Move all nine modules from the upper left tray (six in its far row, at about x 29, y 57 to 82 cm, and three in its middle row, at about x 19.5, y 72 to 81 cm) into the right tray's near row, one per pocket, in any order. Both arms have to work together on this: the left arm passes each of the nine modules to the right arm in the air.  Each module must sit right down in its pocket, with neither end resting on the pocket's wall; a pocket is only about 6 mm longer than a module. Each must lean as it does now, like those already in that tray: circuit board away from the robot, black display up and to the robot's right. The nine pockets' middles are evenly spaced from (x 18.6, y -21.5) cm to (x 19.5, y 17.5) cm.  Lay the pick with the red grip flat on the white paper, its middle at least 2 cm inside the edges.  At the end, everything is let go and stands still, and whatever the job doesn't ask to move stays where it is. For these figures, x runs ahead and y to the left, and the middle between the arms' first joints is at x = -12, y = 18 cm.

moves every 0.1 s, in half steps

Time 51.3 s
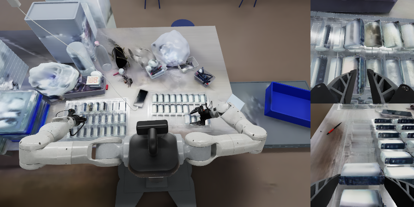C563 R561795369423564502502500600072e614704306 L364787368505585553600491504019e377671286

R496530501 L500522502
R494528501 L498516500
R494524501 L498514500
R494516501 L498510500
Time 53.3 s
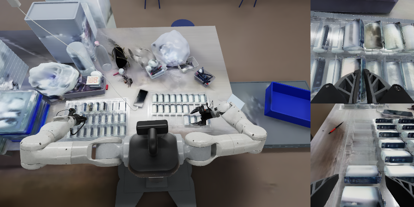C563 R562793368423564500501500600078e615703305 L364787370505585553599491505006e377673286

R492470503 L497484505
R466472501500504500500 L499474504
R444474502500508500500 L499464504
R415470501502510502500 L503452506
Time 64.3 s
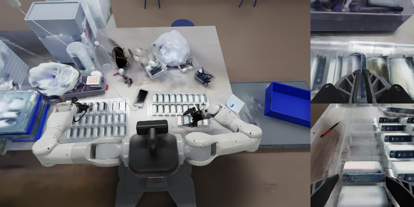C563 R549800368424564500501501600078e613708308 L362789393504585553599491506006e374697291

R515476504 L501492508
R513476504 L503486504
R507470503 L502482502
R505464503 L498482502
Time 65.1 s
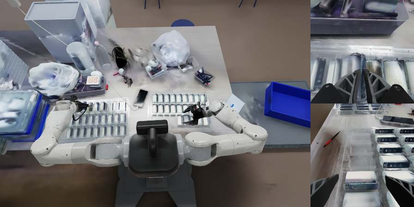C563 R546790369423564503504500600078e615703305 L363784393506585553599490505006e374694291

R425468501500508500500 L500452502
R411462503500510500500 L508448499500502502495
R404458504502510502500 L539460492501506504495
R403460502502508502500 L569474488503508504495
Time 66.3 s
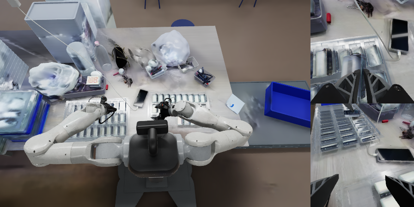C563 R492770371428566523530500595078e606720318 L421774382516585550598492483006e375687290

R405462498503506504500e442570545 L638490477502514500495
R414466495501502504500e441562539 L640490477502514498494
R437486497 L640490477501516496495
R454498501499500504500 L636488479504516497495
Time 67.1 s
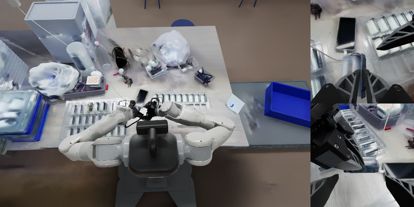C563 R473769372427564524533501594078e592732328 L466772374525585547594491467006e386729302

R499496508 L508498501
R503496506 Le497492507
Le495488505
L494500503
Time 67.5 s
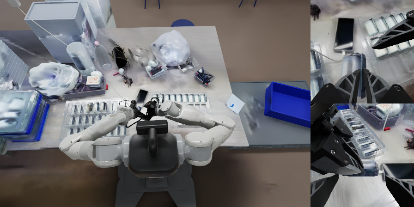C563 R473769372428564525533500594078e593731329 L467772374525584547594491466006e386729303

L494500503
L494500503
L496500501
hold
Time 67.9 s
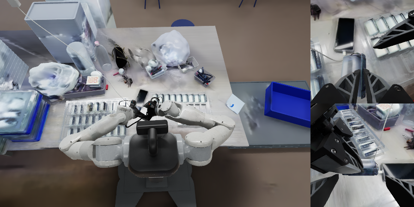C563 R473769372428564525533500594078e593731329 L467772374525584548594491467006e386729303

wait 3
R498502500
R494504501
R488508502
R482512501498498502500 Le493484507
R482510501e490494516 Le491482507
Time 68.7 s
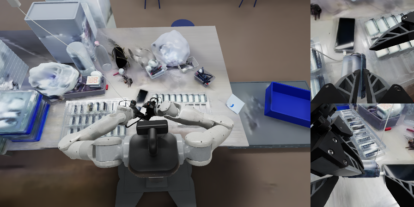C563 R471771372427564524533502595078e591732330 L466772374524585548594491467006e385727304

R488506502e494490517
R491502507
R491504505
R488508502
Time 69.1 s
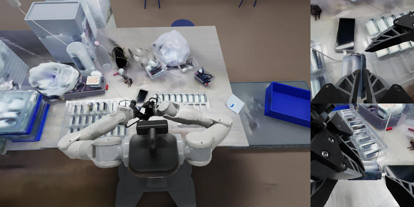C563 R469772373427564524532502595078e590731332 L466772374524584548594492467006e385727304

R486508504
R488508502 Le493484507
R490506501e494494513 Le493482507
R492504501e496490513
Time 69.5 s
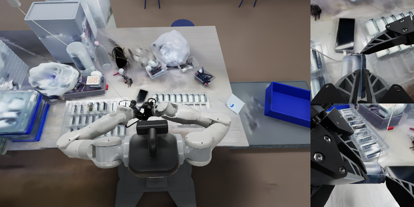C563 R468773373427564524532502595078e589731334 L466771374524584548594492467006e384725305

R497500505
R498500502500500500460
R498502500498500500460
R498500500498500500460
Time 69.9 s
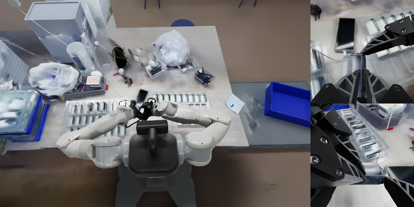C563 R467773374427564524532502595072e589731334 L466772374524585548594492467006e384725305

R498500500500500500460
R500500500500500500460
L500500500500500498514
L500500500500500498506
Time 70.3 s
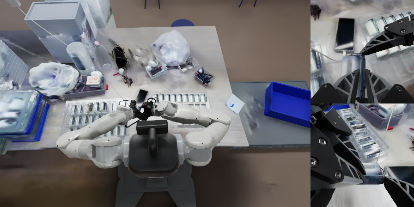C563 R467773374427564524532502595072e588731335 L467771374525584547594491467011e384724305

hold
hold
hold
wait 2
L498494500
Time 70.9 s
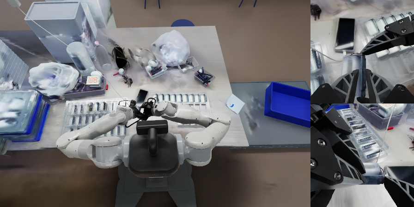C563 R467773374427564524532502595072e589731334 L466771374525584547594491467012e384724305

L496490503
R504502499 L487480506
R512502500 L477474508
R544510499500494500490e536470486 L448484514500494502507
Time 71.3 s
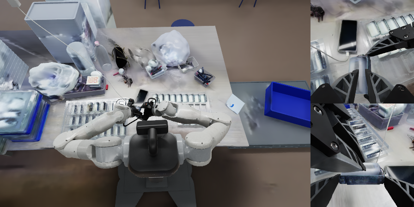C563 R469774373426563522531503595072e591729333 L462768375525584547594491468013e381719303

R570516497502490500490e556456471 L422500518500490502507
R608526504503490495490 L390514523500486502505
R625530499501488496490 L370520524500484502500
R638534501501490494490 L356522524498482502500
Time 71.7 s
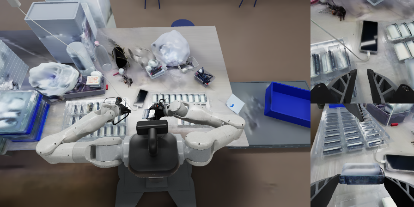C563 R487777371423562514520502598072e603719325 L441770380521584550597490476019e375700293

R640536503501490494490 L356522524498482502500
R638536501501490496490e544456433 L356522526499482504500
R638534501501490496490e533462438 L358524523499482504500
R634544492499490494490 L358522523498482502500
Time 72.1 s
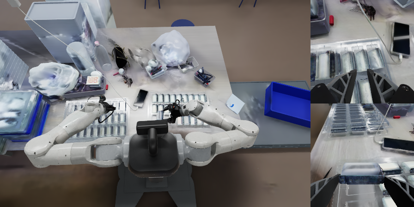C563 R513783370422563507509500600072e611710313 L413774385514584552599491488019e375685288

R633548494499490494490 L358522523498482502500
R615546495499490496490 L358526523498480502500
R597544498499492496490 L360530523500482500500e500508510
R558530497 L384534520500484500500e498522512
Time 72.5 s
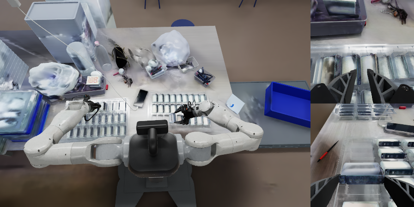C563 R533791369423564501501500600072e613707309 L385778391507584554600491500019e375685288

R532516499 L401536515498486500500
R512506496 L445526508498492498500
R508504497 L471512506
R504502497 L492504503
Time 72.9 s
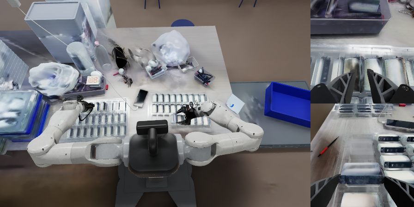C563 R535792369423564501501500600072e613707309 L374783392505585553600492505019e374690290

hold
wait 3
R500502500 L502504500
R500504500 L502508500
R502512502 L502518500
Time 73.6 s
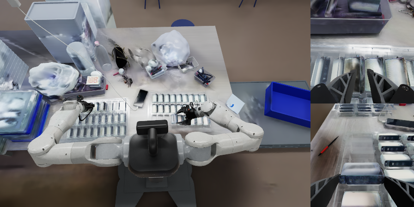C563 R536793369424564501501500600072e613707309 L374784393505584553600491505019e374691290

R502520502 L502528498
R498528500 L501530496
R496532501 L502526498
R496530499 L502520498
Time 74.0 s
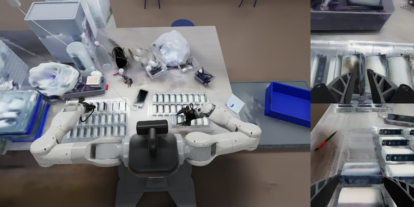C563 R537798369424565501501500600072e612709310 L374788392505584553599491505019e374694291

R494526499 L502516498
R494516501 L500510498
R496508501 L500508498
R498506500500500500514 L502508498500500500481
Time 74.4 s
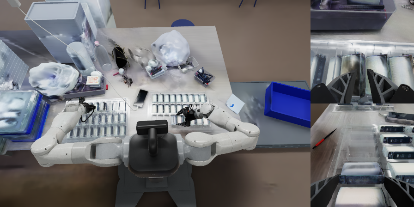C563 R536800369423564501501500600072e612711311 L374789393505584554600491505013e374695291

R498506500500500500508 L501508496500500500481
R498506500500500500506 L505508493498500498494
L505510493498500498494
L505510493498500498494
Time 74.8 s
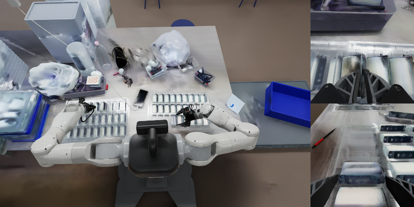C563 R536801369423564501501500600078e611711311 L374789393504584554600492505006e374695291

L503508493
R500498500 L504506497
R502496500 L502504502
R508488499 L503500506
R514480500 L501496510
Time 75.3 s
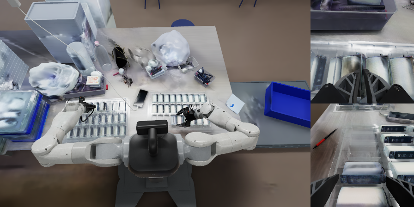C563 R537800369423564501501500600078e612711311 L374789393505585553599491505006e374696291

R515476504 L501492508
R513476504 L503488506
R509470503 L503482504
R507464503 L501478504
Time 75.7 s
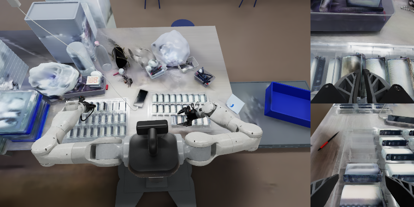C563 R538795369423564501501500600078e613708309 L375788394506585553599490505006e374696291

R499464504 L497482505
R494470503 L497484505
R472470502500504500500 L498476502
R452470505500508500500 L496464503
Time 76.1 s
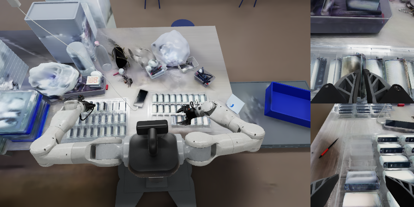C563 R534790369424565502504501600078e614706308 L375784394506585553599490505006e374693290

R428462505502510502500 L503454504
R415458503502512502500 L510448500
R407454500500512502500 L544458493502506502495
R405454500500512502500 L573472487500510502494
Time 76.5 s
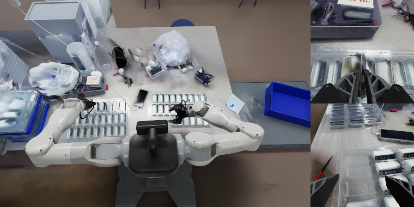C563 R518783370425565511514500599078e613707309 L381776393506585553600491503006e374686289

R403454500502510502500e487536518 L610486477500514500494
R403454499500510502500e481546523 L628488475502516500494
R399462489497510505500 L637490469500518500494
R398460491499510504500 L637490471500518500494
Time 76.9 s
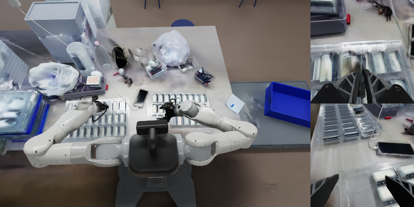C563 R500775371426565518524500597078e609715315 L406775387511585552599492492006e375685289

R398454497501510504500 L641490473502518500494
R398452497503508504500 L643490472502518498495
R411458497503508504500 L645488472502518498494
R419464496501506504500 L643488472502518498494
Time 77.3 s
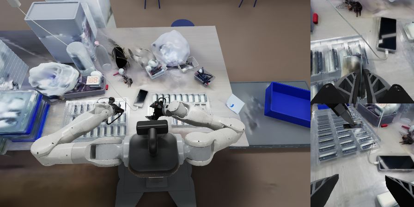C563 R483768372428565525533499594078e600725323 L434774380516585550598493480006e375699292

R439484499 L643488472501518496495
R453496499 L642486475501518496495e546654536
R472510504 L624488477501516496495e554634538
R479512505 L606490480501512494495
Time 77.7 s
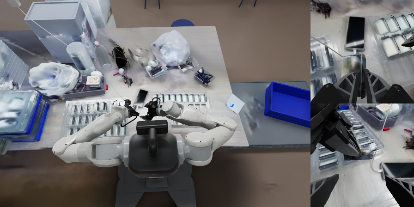C563 R475768372428564525533500594078e594731328 L460772375523585548595492469006e383724299

R487508506 L563494488502508498495
R490502503 L536494495
R496500503e500490510 L508496501e500496514
Re503488510 L504498499e496488511
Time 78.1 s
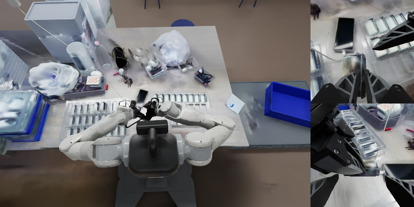C563 R473769372427564525533501595078e593731329 L467772374525584547594491467006e386729302

R503498506
R503498504
L498498502
L498498502
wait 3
R498502500
R494504501
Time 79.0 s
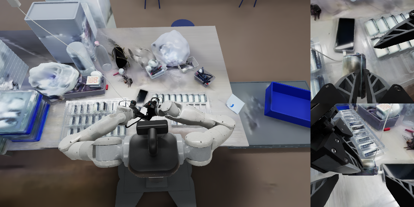C563 R473769373428564525533500594078e593730330 L466772374525584548594491467006e386728303

R486510500498500500500
R480514501496498501500
R482512501e490496516 Le494484511
R488508500e494490515 Le492480511
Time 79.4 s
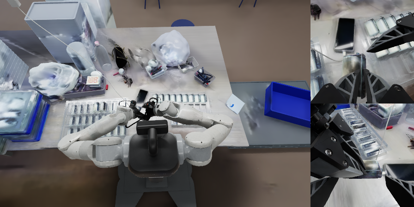C563 R470772373427565523532502595078e591731332 L466772374525584548594491467006e385727303

R490502503
R490504503
R486506502
R486510502
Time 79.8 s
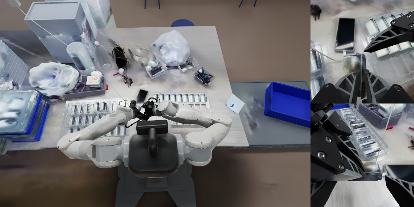C563 R469773373427565524532502595078e589731333 L466772374525584548594491467006e385726304

R486508502
R488506502e494494511
R492504501e498490510 Le495486509
R496500503 Le493486509
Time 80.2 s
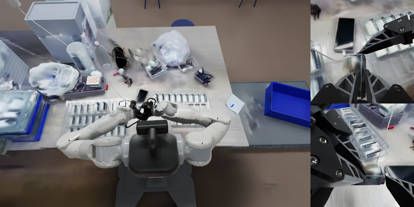C563 R467774374427565524532502595078e588730335 L467772374525584548594491467006e384725304

R496500503500500502460
R498500498500500502460
R498500498500500500460
R498500498500500500460
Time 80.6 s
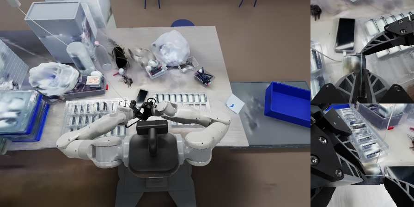C563 R467774374427564524532502595072e588730335 L466772374525584548594491467006e384724305

R498500500500500500460
L500500500498500500514
L500500500498500500506
hold
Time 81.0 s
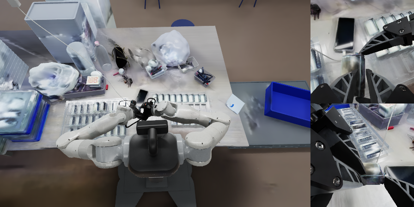C563 R467774374427564524532502595072e588730335 L467772374525585547594491467013e384724305

hold
hold
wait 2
L498494500
L496488501
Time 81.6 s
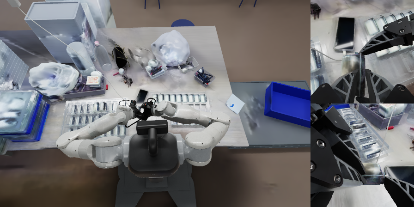C563 R467774374427564524532502595072e588730335 L466771374525585547594491467012e384723305

R506502499 L487478506
R512504498500498500490 L477472508
R544514495500492500490e538470484 L452484515502494500507
R572520495500488500490e558456471 L430500519502490500507
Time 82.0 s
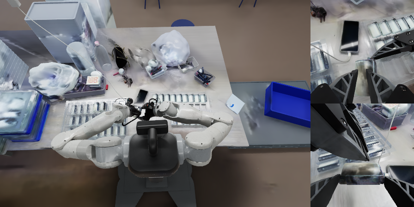C563 R471775372425563520527503596072e593727332 L460768376525584548594490469016e380717302

R610528504501488496490 L400514523500484502505
R628534501503486495490 L385518526500482502500
R640540501503486495490 L375520527501482504500
R640540501501486496490 L374520525499482504500
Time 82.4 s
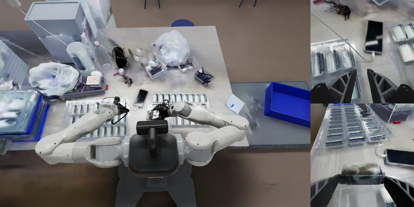C563 R494781370422562510514501599072e605716322 L438771381519584551597490480019e375700293

R640544501501486494490 L376520525498482502500
R637548499501486494490e528474447 L377520527500482502500
R617548498499490496490e518488459 L374522525499482504500
R597552489497492496490 L376520525498482502500
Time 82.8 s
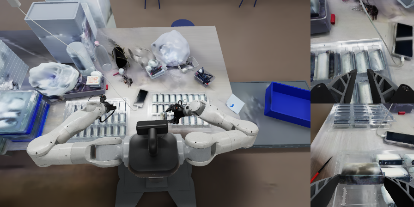C563 R517789370423563503503499600072e611711314 L414775387513584552599490492019e374690289

R559536491497494496490 L379524526500482502500
R532520497 L376530525500484502500
R512506496 L396532520500486500500
R507504495 L414532517498486500500
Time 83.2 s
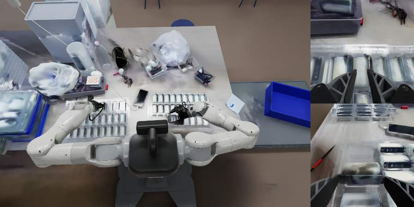C563 R523792370423564501502500600072e611711313 L391781392506584553600491502019e374690289

R504502497 L451522509498492500500
R504502497 L475512506
R504502497 L492504503
hold
